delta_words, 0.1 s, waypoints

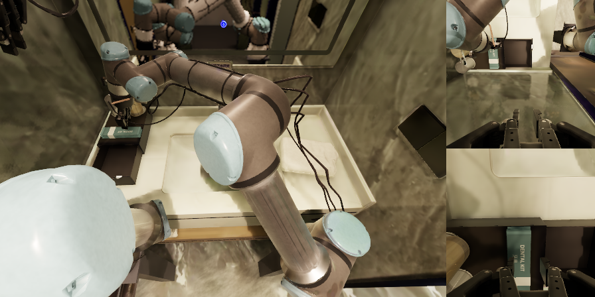R -391 586 565, -26 97 -1, 4 0 -100, 42. L -433 200 413, -37 93 -2, 5 0 -100, 24. Camera 751, 2 80 60, 100 -2 0

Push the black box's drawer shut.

R right 40 up 68 near 24 tipaway 0 open 1 L left 1 up 1 tipaway 0 open 1
